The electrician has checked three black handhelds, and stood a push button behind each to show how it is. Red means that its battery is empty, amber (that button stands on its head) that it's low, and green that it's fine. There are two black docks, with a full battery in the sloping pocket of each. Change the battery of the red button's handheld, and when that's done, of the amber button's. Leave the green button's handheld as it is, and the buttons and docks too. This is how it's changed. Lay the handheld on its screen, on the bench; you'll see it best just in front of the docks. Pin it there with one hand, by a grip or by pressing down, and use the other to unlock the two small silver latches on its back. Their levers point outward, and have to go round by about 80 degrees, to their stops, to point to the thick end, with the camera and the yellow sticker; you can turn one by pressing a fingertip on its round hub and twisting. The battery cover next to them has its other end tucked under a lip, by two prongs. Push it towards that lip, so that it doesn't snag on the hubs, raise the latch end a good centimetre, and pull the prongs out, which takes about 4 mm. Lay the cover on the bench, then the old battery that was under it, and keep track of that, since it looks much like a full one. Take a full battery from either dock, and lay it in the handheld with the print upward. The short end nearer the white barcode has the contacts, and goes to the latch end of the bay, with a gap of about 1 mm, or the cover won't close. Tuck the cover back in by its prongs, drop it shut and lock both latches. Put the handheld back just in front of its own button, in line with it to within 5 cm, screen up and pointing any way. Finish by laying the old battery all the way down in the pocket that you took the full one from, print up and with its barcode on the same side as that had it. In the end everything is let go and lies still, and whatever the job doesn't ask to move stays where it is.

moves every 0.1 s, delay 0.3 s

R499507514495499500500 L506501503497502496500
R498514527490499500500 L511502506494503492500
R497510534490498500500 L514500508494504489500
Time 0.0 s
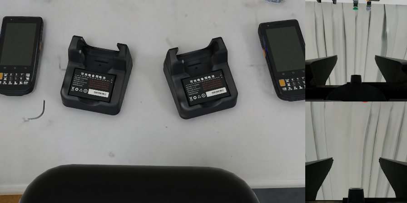C560 R564648317504503600400502504084 L438649319501503600400504501084

R498494523 L507493505498501492500
R499494524498499500500 L508493506498501492500
R498504529493499500500 L510495507496502491500
R498509535490498500500 L513495509495504489500
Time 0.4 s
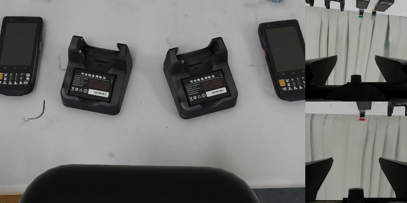C560 R563656326502520598400502502084 L442652321506512599401514504084

R499502523495499500500 L509493506498502492500
R498503524495499499500 L511493506498503492500
R498508530492498499500 L513495508496504490500
R498512536489498499500 L515495509495504489500
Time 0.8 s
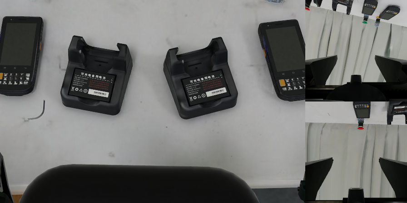C560 R562660336500532595400502499084 L446653323510518598403525506084

R499506523493499500500 L511494506498503492500
R499510522492499500500 L511494506497503492500
R498513529489498500500 L513495508496504490500
R497516535487498499500 L517495510495505488500
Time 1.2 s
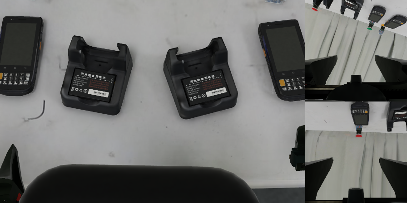C560 R561664346499543590400502498084 L449654325516523596407535507084

R498511521491499499500 L512494507497503492500
R498513520491499499500 L511493507497503492500
R498514528489498500500 L513495508496504491500
R498517535487498500500 L516497509494505489500
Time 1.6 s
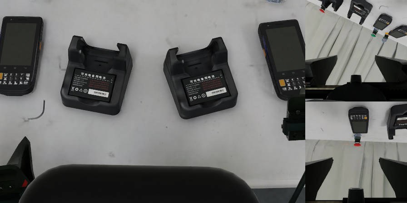C560 R559669356497555584400502496084 L454655328522528593411546508084

R499512521491498499500 L511495507497503492500
R499514519490498499500 L512494507497503492500
R498516527488498500500 L514495509496504490500
R497519533486498500500 L517496510495505488500
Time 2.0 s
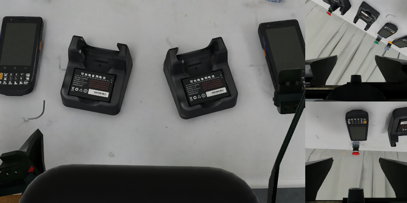C560 R559674366497565576400502494084 L458656330529532590417555507084

R498514519490498500500 L511495507497503492500
R498517517489498499500 L511494508497503492500
R498521524487498499500 L514495510495504490500
R498524526486498500500 L516496510494505489500
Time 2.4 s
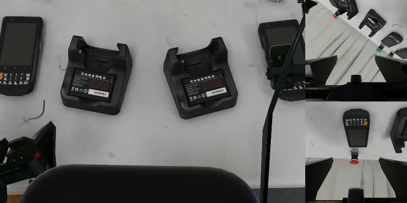C560 R557679376495575566400501492084 L462657332536534587424565506084

R498530519484498500500 L517496511494505488500
R498534516483497500500 L518496511494505487500
R499533512484497500500 L516496510495504488500
R499521503490498500500 L518496511494505487500
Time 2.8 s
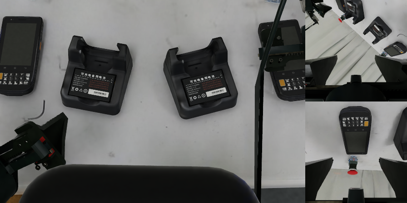C560 R556687386495584554401500490084 L467658335545537582433574504084

R500509498496499500500 L522496514492506485500
R500502500 L524497515491507483500
R500502501 L524497514491507482500
L525497514490507482500
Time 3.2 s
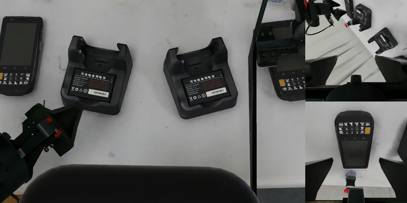C560 R556695388494590542401499488084 L473659339555537575446584499084

L525497514490507483500
L516495509495504489500
L514496508495504490500
L515497510495504489500
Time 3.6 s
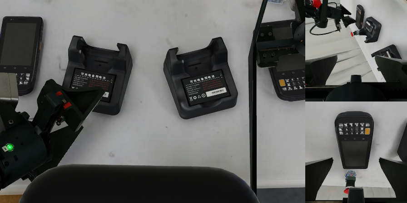C560 R556695388494590542401499488084 L481661344568533565465593489084

L516498509494505489500
L511496506497503493500
L509496506498503494500
L509497506498503494500
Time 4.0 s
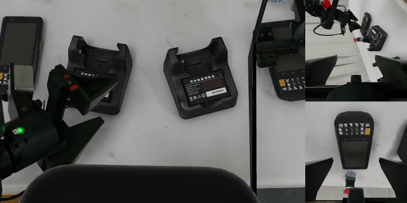C560 R556695388494590542401499487084 L486661347575529560477596483084

L509498506498503494500
L509497506498503494500
L510497505498503495500
L510498505498503495500
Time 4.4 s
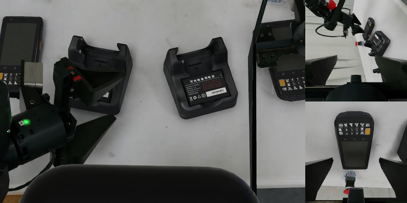C560 R556695388494590542401499487084 L488661348578526557483596479084

L507498504499502496500
L504498503
L503497502
L502498502
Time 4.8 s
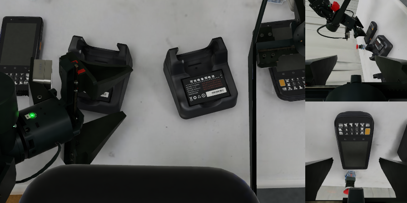C560 R556695388494590542401499487084 L491662349581524554488596476084

L502498502
L502498501
L501499501
hold
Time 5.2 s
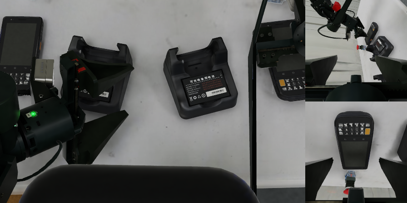C560 R556695388494590542401499487084 L491661350581523554489597476084

hold
hold
hold
R500510503
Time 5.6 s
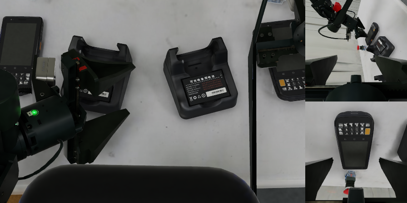C560 R556695388494590542401499487084 L491661350581522554489597477084

R501520506500501500500
R500528510
R499529513
R500520511
R500512506
R500503504
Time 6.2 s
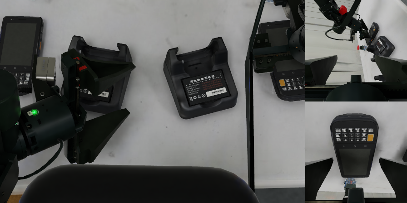C560 R556704392494591542401499487084 L491661350582522554489597477084

R500500502
R500500500500501500460
R500501500500501500460
R500501499500500500460
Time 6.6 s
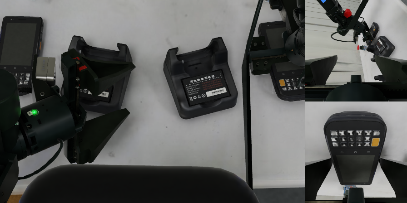C560 R556707393494590542401499487084 L491661350581522554489597477084

R500501499500500500460
R500500500500500500460
R500500500500501500460
R500487499
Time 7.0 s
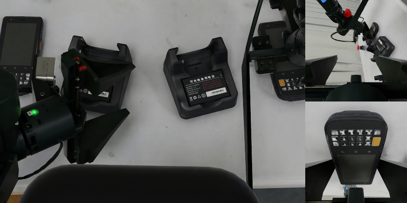C560 R556707393494590542401499487069 L491661350581522554489597477084

R499473499
R497464496500502505490
R496458499503504510490
R493459498504506516490
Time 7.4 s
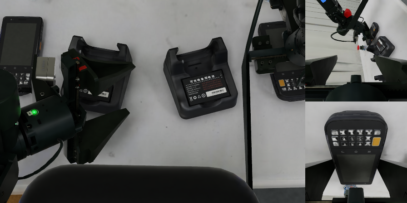C560 R556706392494592540401499488069 L491661350581522554489597477084

R494465493503507519490
R494469490502508520490
R492467492503508520490
R489466494505508521490
